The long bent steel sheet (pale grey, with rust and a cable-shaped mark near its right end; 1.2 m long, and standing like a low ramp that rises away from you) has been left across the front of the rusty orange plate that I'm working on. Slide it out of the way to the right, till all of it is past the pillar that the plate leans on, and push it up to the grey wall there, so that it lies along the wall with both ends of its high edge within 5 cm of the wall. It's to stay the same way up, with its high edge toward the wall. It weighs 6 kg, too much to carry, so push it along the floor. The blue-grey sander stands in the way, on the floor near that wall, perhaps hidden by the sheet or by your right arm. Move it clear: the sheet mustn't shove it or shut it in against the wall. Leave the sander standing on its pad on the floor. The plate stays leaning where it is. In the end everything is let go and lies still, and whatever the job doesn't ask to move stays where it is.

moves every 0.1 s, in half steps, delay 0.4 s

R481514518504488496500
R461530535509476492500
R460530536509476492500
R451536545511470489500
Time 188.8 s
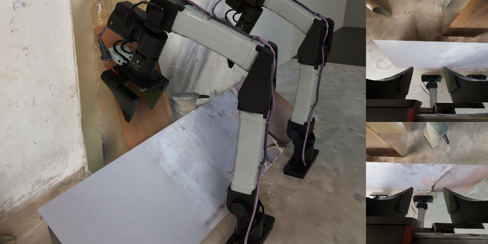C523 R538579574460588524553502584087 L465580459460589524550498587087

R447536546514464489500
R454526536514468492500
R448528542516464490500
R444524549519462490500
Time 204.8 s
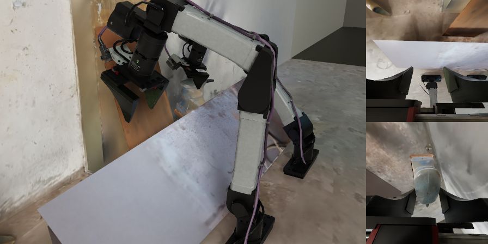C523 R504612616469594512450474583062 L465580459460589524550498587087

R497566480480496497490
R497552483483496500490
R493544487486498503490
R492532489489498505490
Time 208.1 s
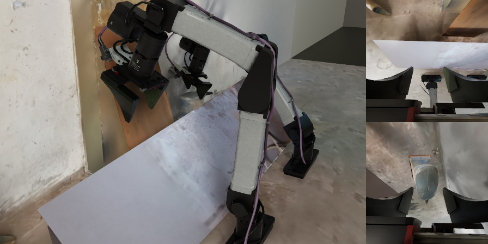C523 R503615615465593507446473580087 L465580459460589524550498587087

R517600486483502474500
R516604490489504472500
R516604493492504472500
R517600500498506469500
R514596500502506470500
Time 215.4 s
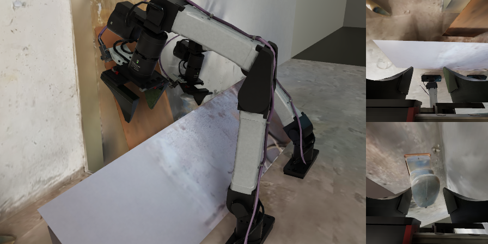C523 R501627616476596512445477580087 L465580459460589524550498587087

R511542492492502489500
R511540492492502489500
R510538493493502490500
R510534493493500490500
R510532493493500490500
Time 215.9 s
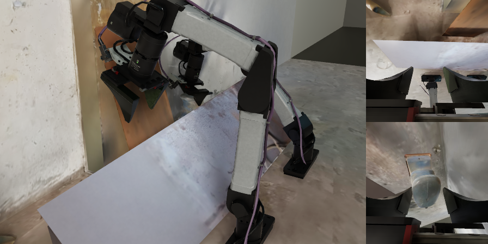C523 R502628616477597511445478580087 L465580459460589524550498587087

R510532493493500490500
R510530493493500490500
R510528493494500491500
R509526494494500491500
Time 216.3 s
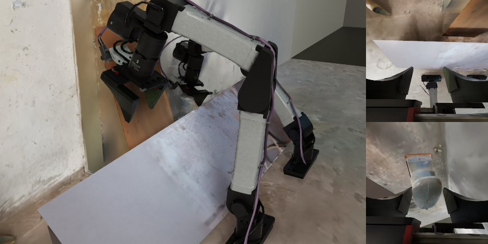C523 R502629616478597511445478581087 L465580459460589524550498587087

R509526494496500493500
R510526493494500491500
R511518492494500491500
R513510490494500491500
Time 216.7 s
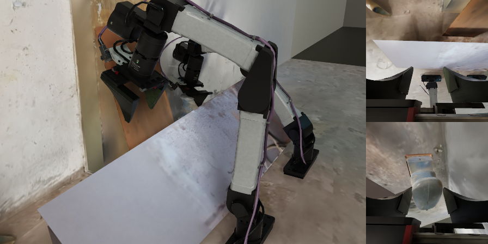C523 R502630616478597510445479581087 L465580459460589524550498587087

R513510490496500493460
R511510492496500493460
R510510493497500494460
R507508496497500494460
R507510496497500494460
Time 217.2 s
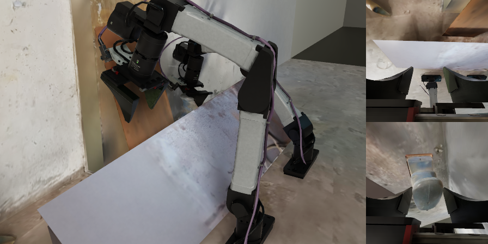C523 R502630615479597509445480581070 L465580459460589524550498587087

R507508496497500494460
R506508497
R506508497
R506508497
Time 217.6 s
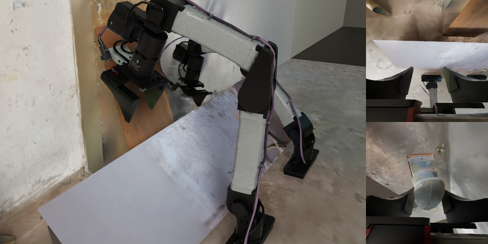C523 R502630615479597509445481581069 L465580459460589524550498587087

R506508497
R506508497
R506508497
R506508497
R506508497
R506508497
R506508497
R506508497
R506508497
R506508497
R503478500504500501490
R500448503508500506490
R499426504513500510490
R497406506515500513490
R494392508518498516490
R493380513521498519490
R488374517524498522460
R484368518526498524460
R484366521528498526460
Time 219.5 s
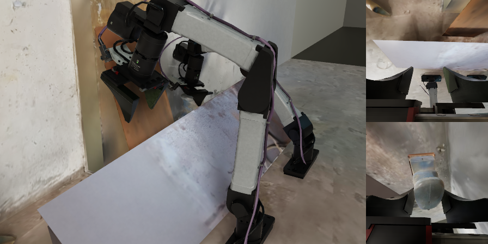C523 R503629614480598508446482582066 L465580459460589524550498587087

R484368521529498527490
R486368520528498526490
R486366520529498527490
R486370520528498526490
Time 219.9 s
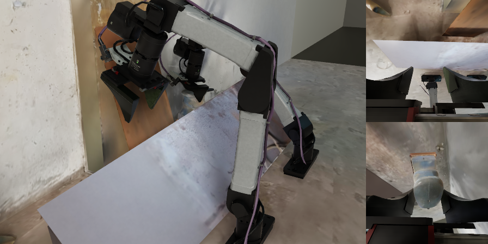C523 R503623614479597510446480582065 L465580459460589524550498587087

R484386521526498524490
R487396518525498523490
R487406518524498522490
R487410518524498522490
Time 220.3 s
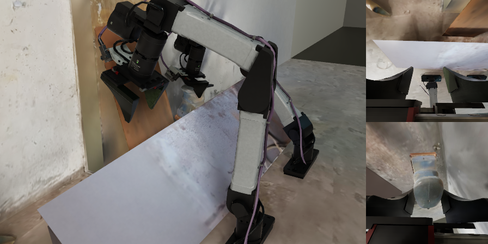C523 R503619614476597512446477581065 L465580459460589524550498587087

R487410518524498522490
R487410518524498522490
R487410518524498522490
R487410518524498522490
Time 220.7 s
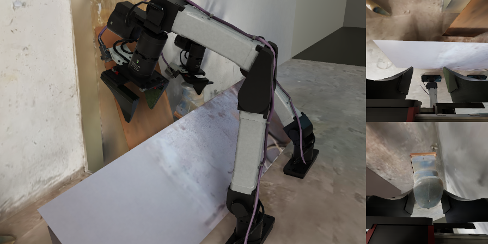C523 R503617614476596512447476581065 L465580459460589524550498587087

R487412518524498522490
R487412518522498520490
R487418515522498520490
R490424515520498517490
R493434513517498514490
R494438511518498513490
R494440511517498512490
R494440511517498512490
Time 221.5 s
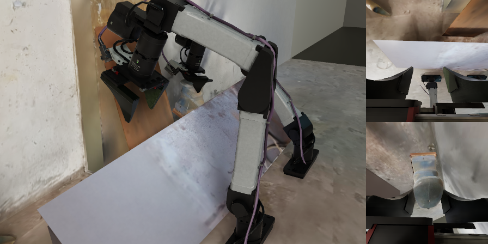C523 R502614615473595515447472580065 L465580459460589524550498587087

R494440511515498513490
R493440510515498513490
R493440510515498513490
R493440510515498513490
R493440510515498513490
R493440510515498513490
R494444508515498513490
R496452507513498510490
R496466507510500507490
R493488510507500504490
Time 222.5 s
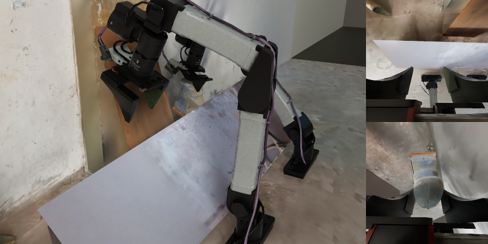C523 R502612615472595516448471580065 L465580459460589524550498587087

R493502507
R493504507
R493504507
R493504507
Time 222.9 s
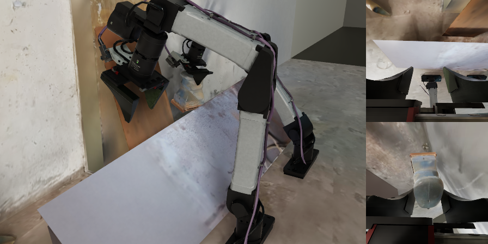C523 R502606616468592521449465578065 L465580459460589524550498587087

R493504507
R493504507
R493504507
R493504507
R491504506
R491504506
R499480501506498506490
R504456496510498510490
R511428492514500514490
R517408489518500519490
R519400490521502522490
R521406493521502522490
R514430500518502519490
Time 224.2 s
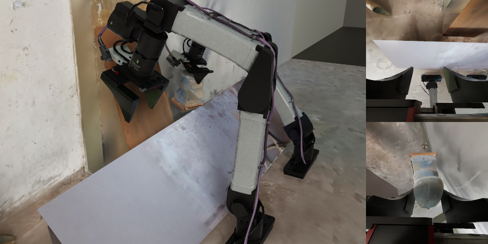C523 R503602614467592522449463577065 L465580459460589524550498587087

R514440506518504519490 L486514477501500504491
R517444509518506519490 L472526454506500509491
R515450516518506519490 L467530446507502510494
R524442516519508520490 L460522450510506519491
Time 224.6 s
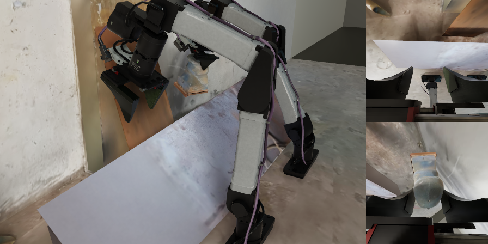C523 R509585610459586530453452574065 L465580459460589524550498587087

R529436516521510522490 L455516457512512524491
R534436520521512522490 L455516460512512524494
R543442525521516519490 L453516457512512524490
R551450526520518517490 L451516458512514527490
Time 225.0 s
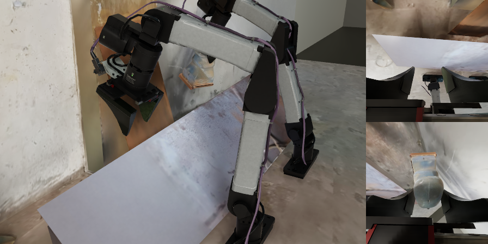C523 R515578605456584533455448572065 L462586450460589523546498589076

R552460528515518516490 L453516457511512526494
R558474531513522513490 L451514458511512526491
R559484532510524510490 L450510460509514527491
R565496532507526507490 L450516457511514526494
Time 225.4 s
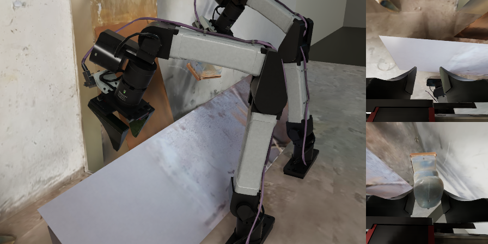C523 R526569601453579540461441571065 L457592440456586527546496589061

R536502535507520507490 L461510474508512520500
R539506537506522506490 L459516475508512520491
R543510539503524506490 L455522471510512519491
R557514539503528506490 L453532457511510517494
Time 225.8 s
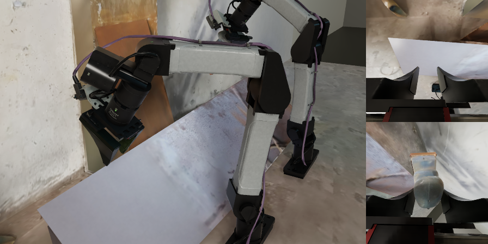C523 R539565599455577546469438572065 L451596431449581530546497589052

R543512539503522506490 L458526465508508514500
R546516536501522504490 L458524468508510517490
R547520540501524504490 L457522467510512519490
R559526546499528504490 L454530453510510519494
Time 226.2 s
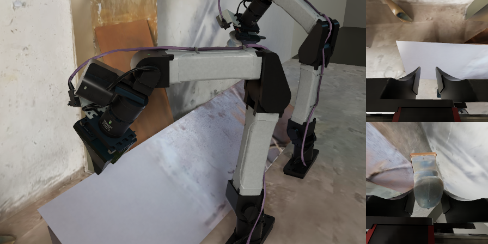C523 R550565598461577550476439576065 L447600425444576533547497588044

R536524546499522504490 L462526467508508514500
R536526549499522504490 L462526470508510514491
R540534550497524506490 L459522467508510517491
R553542552494528506490 L455530451510508519494
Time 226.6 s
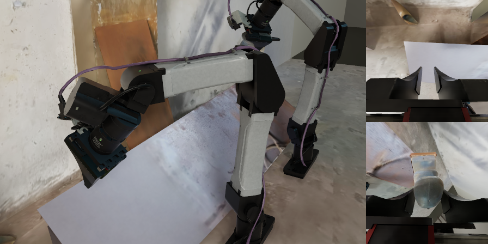C523 R562567596468579553485440579065 L442604417440572535548497588034

R567544558496532504490 L453534446511508520490
R566544559496532504490 L451532447510510521491
R563548559494530503490 L451530450510510521494
R561548560494530506490 L451526453510512521492
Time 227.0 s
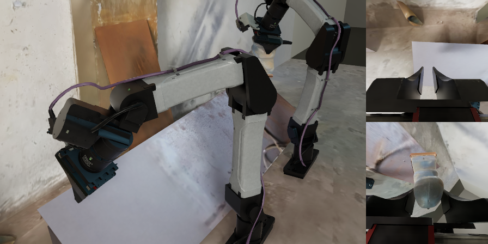C523 R573570596476581553495444583065 L438609410438569537548497588026

R563548562494530506490 L450520451510512524492
R567550563494530506490 L448514450508512526500
R568554565494530506490 L453514457508514526493
R570560563491528506490 L458518463508518526493
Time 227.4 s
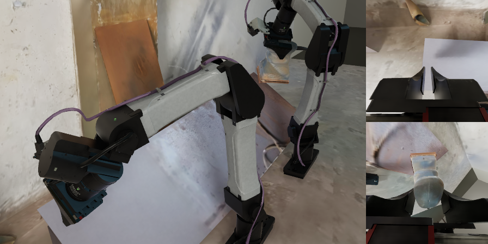C523 R586575597487585552509449585065 L433617401435565540549494587013

R567566563491528506490 L462520470508520523500
R568572556487528507490 L469524477508524523500
R570582552483528508490 L475528485510526521500
R566582548483526511490 L483528494510528519500
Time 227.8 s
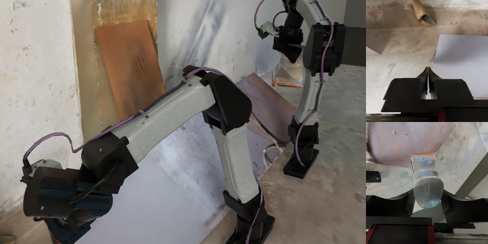C523 R598579597497586550525452584065 L428622394433559545551494586000

R567586535480528514490 L493534504512532516500
R565590524479528515490 L503540514515534513500
R558588519480526517490 L508540520515534510500
R561594511476526518490 L515544524517534509500
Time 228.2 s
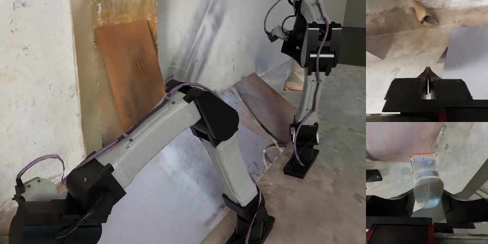C523 R611585597504589545540458581065 L423629388433553552561499579000

R562598504473528521490 L517542526518536507500
R558596502474526522490 L517538526518534507500
R561600497471528522490 L518522524518522505500
R560602490470528524490 L521506527520512500500
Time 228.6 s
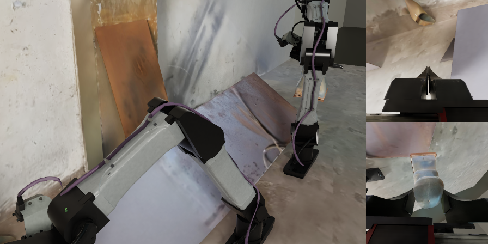C523 R619591594507592539550463578065 L422636388439550562571501570000

R555600488471528525490 L517490523520506500500
R553606480471528525490 L511488517518502499500
R551610473471528528490 L510490513518500499500
R541606471471526528490 L511496514518498496500
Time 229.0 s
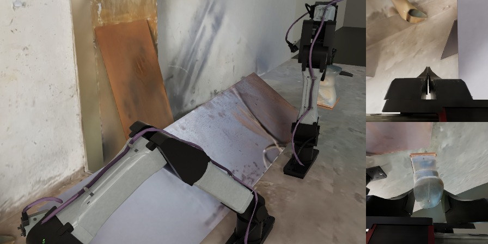C523 R629597591508595531563471572065 L423643389447548570580502560000

R540612464471526531490 L510496513518498496500
R536616460471526533490 L510496513518498496500
R528608459474522534490 L510496513518498496500
R525612454473524535490 L510496513518498496500
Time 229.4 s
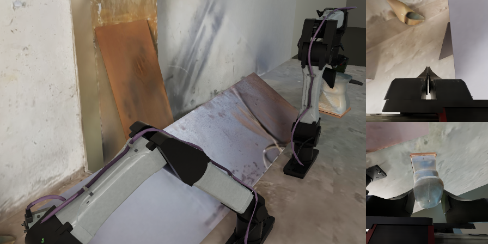C523 R639605587508597523575478563065 L423641390447547571581503558000

R519612451473522535490 L510496513518498496500
R512608452475520535490 L510496513518498496500
R502610456475516535490 L508498511516498496500
R489608463478512535490 L506498509511498497500
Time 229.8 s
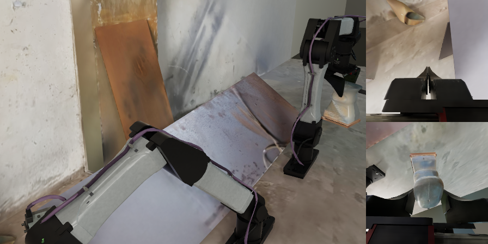C523 R647612583507598519582483555065 L423641390447547571581503558000

R476596470480508534490 L504498507507500499500
R471594473480506534490 L503498506
R468590473481504532490 L503498503
R468590473481504532490 L503500503
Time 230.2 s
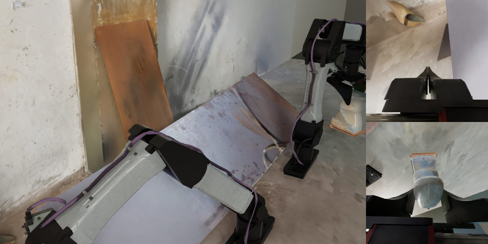C523 R653619580506599516586487548065 L424641391447543573581499559000

R464586471480504534490
R464582471480504534490
R464582468480506534490
R464584468480506534490
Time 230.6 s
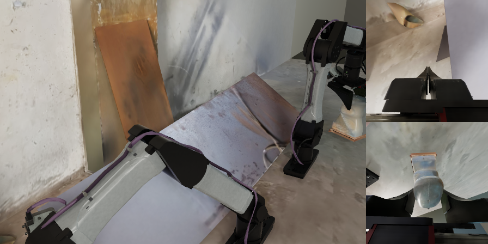C523 R653623580506598516587487548065 L424641391447542574581499559000

R462588467480506534490
R459586467480506534490
R459578467480506534490
R461572468480506534490
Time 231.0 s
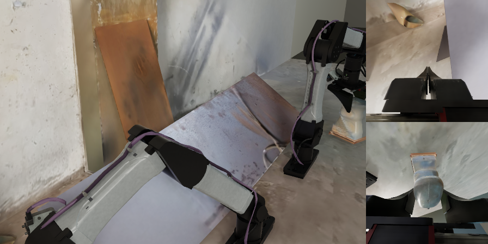C523 R654626580506598516586486548065 L424641391447542574581498559000

R462568467480506534490
R461568465480506534490
R461566465480506534490
R458566465480506534490
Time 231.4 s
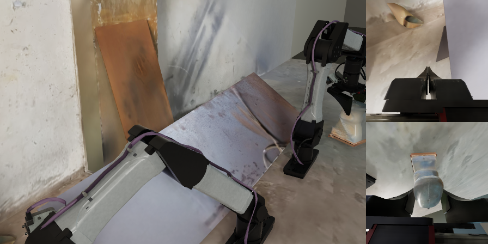C523 R654628580506598516587487548065 L425641392447542574581498559000

R458566465480506534490
R460566464480506534490
R460566464480506534490
R458566465480506534490
R458566465480506534490
R458566465480506534490
R460566464480506534490
R500500500500500500490
R500500500500500500490
hold
R499502496
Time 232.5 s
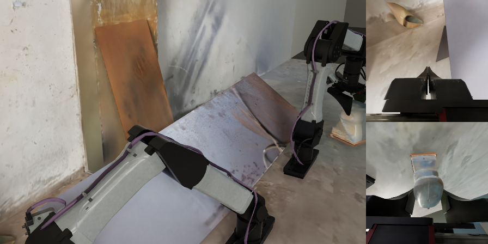C523 R654629580506599516587487548065 L425641392447542574581498559000

R492506491494500506490
R489508489493500507490
R489508489493502507490
R488520484493502510490
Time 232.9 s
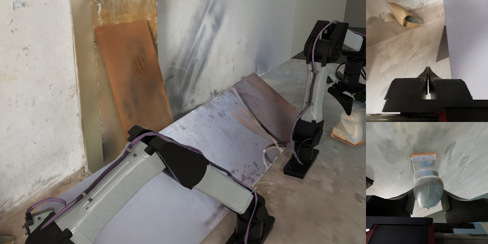C523 R655628582508598519586484548065 L425641392447542574581498559000

R485534481490502513490
R482544481487502515490
R478556480486500517490
R476558478484500518490
R475558477483500520490
R475556477483500520523
R476556476483500520523
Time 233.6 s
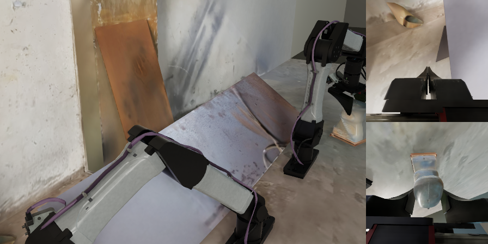C523 R655629582508598519586483548065 L425641392447542574581498559000

R476556476483502520521
R465558467478502524500
R460560464478502527500
R458560463477502528500
